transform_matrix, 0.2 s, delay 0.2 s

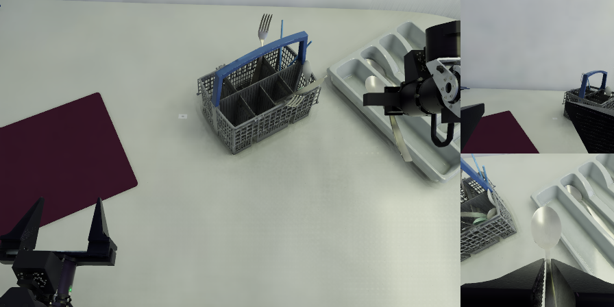R 452 -261 185, 48 9 -88, 5 -100 -7, 7. L 242 290 214, 100 -2 -3, -2 -100 4, 88. Camera 13 50 833, 46 -2 -89, -1 -100 2
right matrix: 0.878 0.050 0.475 0.452 0.010 -0.996 0.086 -0.261 0.478 -0.070 -0.876 0.185; gripper: 0.007
left matrix: 0.032 -0.023 0.999 0.242 0.036 -0.999 -0.024 0.290 0.999 0.037 -0.031 0.214; gripper: 0.088

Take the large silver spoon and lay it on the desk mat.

right matrix: 0.901 -0.083 0.425 0.405 -0.105 -0.994 0.029 -0.211 0.420 -0.071 -0.905 0.194; gripper: 0.000
left matrix: 0.195 -0.113 0.974 0.240 0.111 -0.984 -0.137 0.256 0.975 0.135 -0.179 0.220; gripper: 0.080
